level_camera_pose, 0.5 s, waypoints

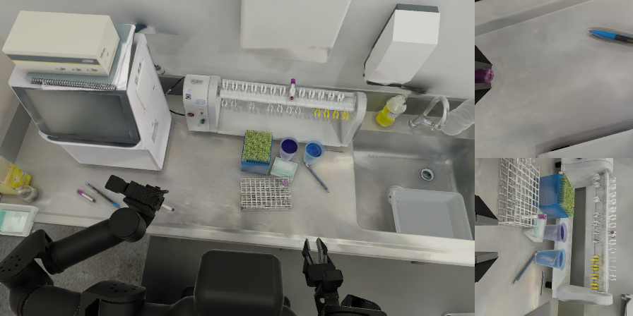R 247 1044 173, -7 27 96, 100 0 7, 29. L -263 1091 318, -3 98 18, 39 -15 91, 14. Camera 1159, 1 91 41, 100 -1 0
R562761293493527596600500507029 L434773329497598518539485591014

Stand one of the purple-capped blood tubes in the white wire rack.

R562761293493527596600501507030 L452765327492592539583484554000
